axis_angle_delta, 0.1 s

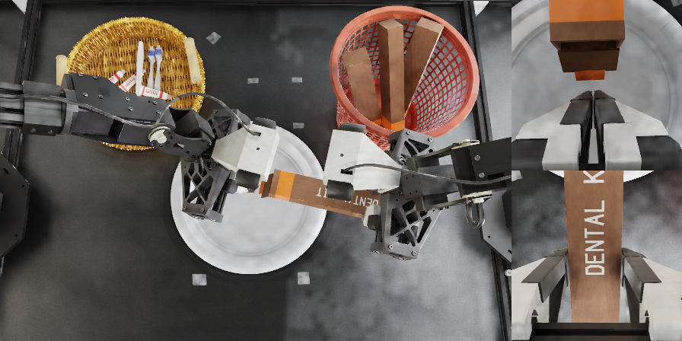R -13 -160 152, 6 21 -98, 97 -23 1, 35. L 26 6 102, -13 -50 -86, -97 26 0, 0. Camera -155 2 803, 28 -1 -96, 0 -100 1

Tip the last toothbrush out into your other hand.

right position: 0.1 0.4 1.9; rotation: -0.97 0.23 -0.07 8.7; gripper: 0.0
left position: 0.5 1.1 -4.3; rotation: 0.21 0.21 0.95 0.8
